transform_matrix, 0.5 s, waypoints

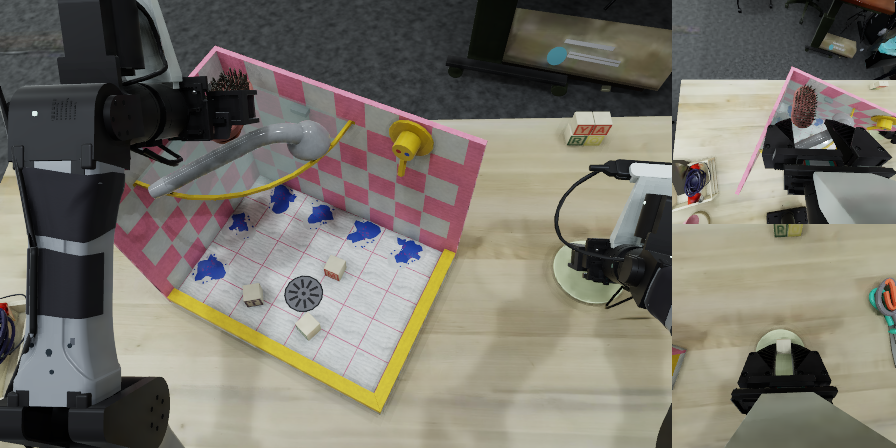R 409 -345 31, 55 -4 -83, -6 -100 1, 28. L 452 226 350, 69 -13 -72, -7 -99 11, 73. Camera 8 7 843, 49 9 -87, 5 -100 -7
right matrix: 0.832 -0.063 0.551 0.409 -0.046 -0.998 -0.045 -0.345 0.552 0.012 -0.833 0.031; gripper: 0.028
left matrix: 0.723 -0.073 0.687 0.452 0.024 -0.991 -0.131 0.226 0.690 0.111 -0.715 0.350; gripper: 0.073

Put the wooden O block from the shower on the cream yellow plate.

right matrix: 0.826 -0.018 0.564 0.415 -0.018 -1.000 -0.006 -0.336 0.564 -0.005 -0.826 0.033; gripper: 0.018
left matrix: 0.723 -0.073 0.687 0.451 0.023 -0.991 -0.130 0.226 0.691 0.110 -0.715 0.349; gripper: 0.072
